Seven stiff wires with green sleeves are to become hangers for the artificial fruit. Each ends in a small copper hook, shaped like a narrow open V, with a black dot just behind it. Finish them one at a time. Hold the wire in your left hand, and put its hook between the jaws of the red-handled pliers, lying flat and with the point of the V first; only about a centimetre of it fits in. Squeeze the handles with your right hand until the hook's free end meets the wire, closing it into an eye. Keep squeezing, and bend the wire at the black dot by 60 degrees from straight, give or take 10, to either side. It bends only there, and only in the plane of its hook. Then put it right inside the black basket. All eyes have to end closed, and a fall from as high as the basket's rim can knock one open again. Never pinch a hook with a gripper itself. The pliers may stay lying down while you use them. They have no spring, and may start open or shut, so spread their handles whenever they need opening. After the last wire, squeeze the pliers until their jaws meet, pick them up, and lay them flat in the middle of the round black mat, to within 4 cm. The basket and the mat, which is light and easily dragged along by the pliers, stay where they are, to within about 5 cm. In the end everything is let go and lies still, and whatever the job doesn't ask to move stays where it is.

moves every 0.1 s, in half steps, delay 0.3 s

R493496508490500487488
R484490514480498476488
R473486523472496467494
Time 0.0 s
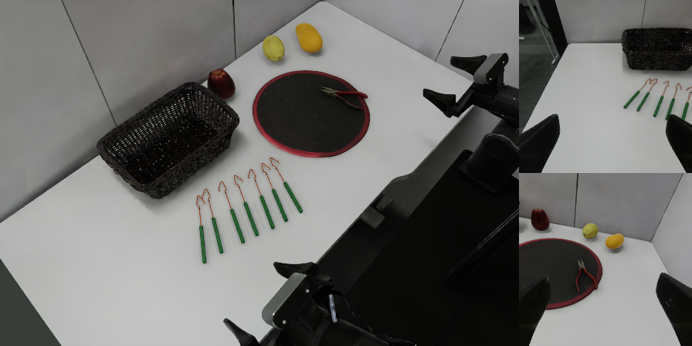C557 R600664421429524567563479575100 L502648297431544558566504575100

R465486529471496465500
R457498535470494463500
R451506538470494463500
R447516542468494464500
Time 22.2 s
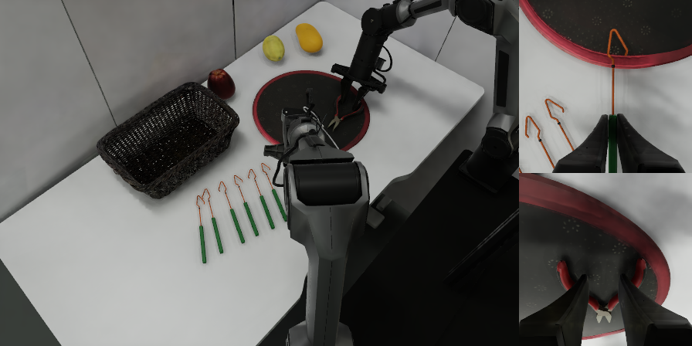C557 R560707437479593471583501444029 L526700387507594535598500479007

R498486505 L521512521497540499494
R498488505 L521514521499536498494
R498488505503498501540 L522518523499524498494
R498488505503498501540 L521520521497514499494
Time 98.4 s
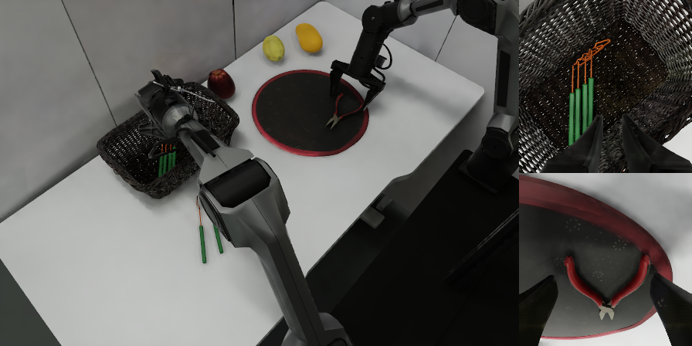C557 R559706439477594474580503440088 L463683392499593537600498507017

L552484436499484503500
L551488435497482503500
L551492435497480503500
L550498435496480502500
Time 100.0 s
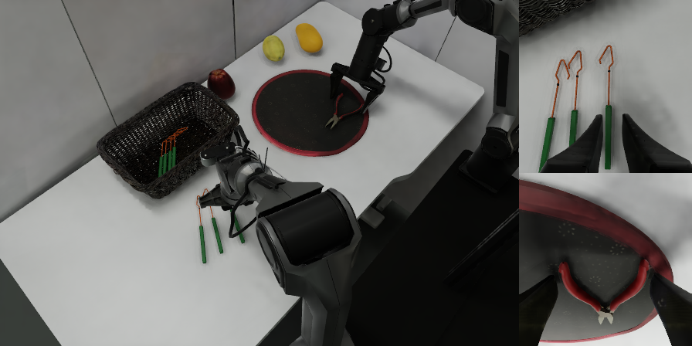C557 R560708438477594473579502439088 L491697362490594533594499533017

L497534497
L497528497
L497526497
L497522497
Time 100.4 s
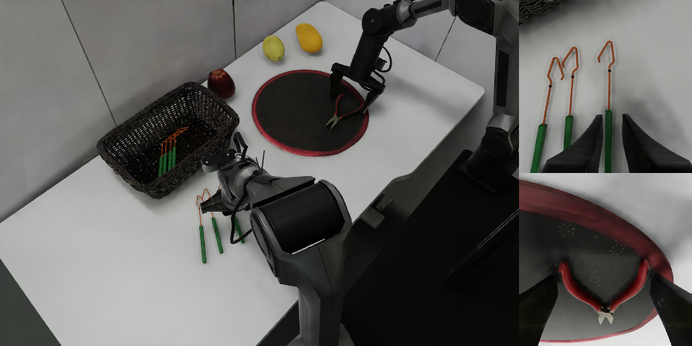C557 R560708438477594473579502439088 L490703362490594533594499533017

L498522496
L498522496
L498520496
L497516497
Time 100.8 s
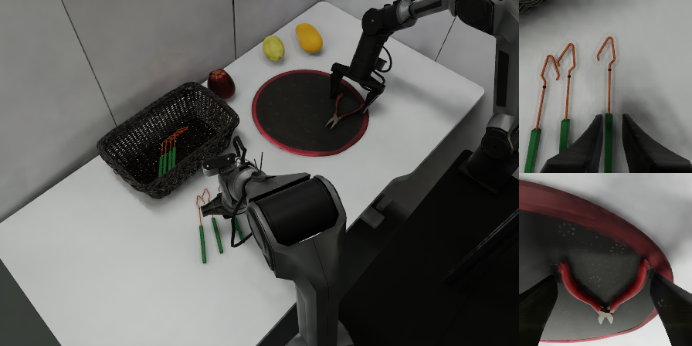C557 R560708438477594473579502439088 L490706362489594534594499533017

L497510497
L498506496
L498506496
L498506496
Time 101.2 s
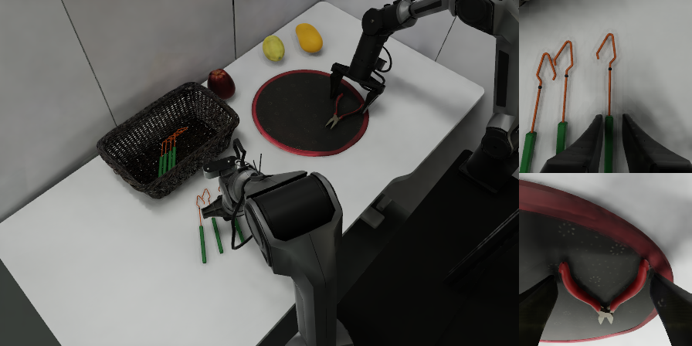C557 R560708438477594473579502439088 L490708362489594534594499533017

L498506496
L498504496
L498502496
hold
hold
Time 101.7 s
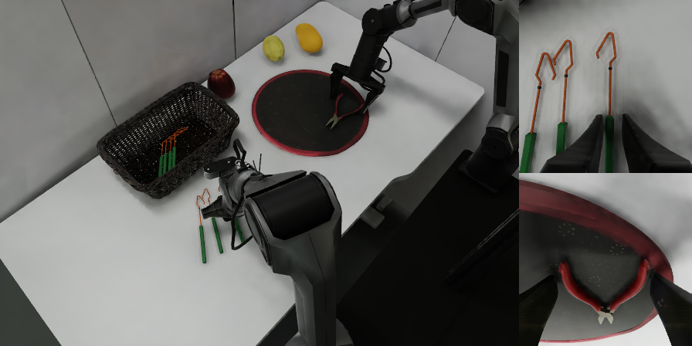C557 R560708438477594473579502439088 L490709362489594533595500532017

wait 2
L500500500500500500484
L500500500500500500484
L500500500500500500494
L500500500500500500494
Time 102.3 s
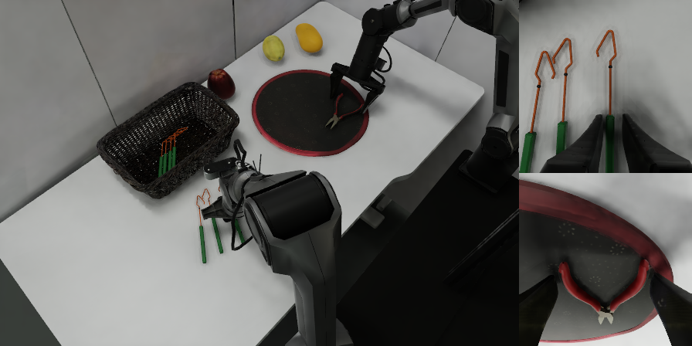C557 R560708438477594473579502439088 L490709362489594533595500532012

L500500500500500500494
L500486500
L500472500
L517460514500514500494
L533452529500528500494
L548458546503542501494
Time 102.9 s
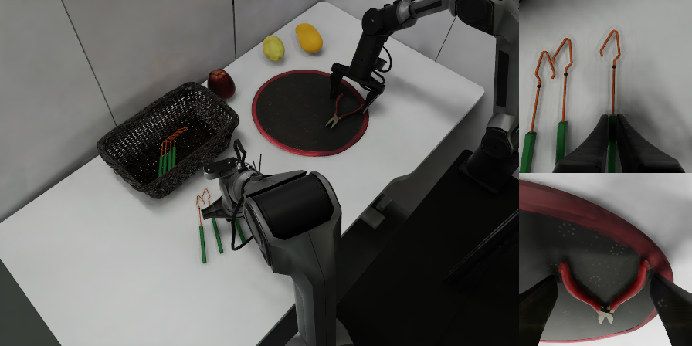C557 R560708438477594473579502439088 L490709361489594533595500532007

L560468554502548499494
L564478554502550499495
L566486553501552497494
L568494552499552498494
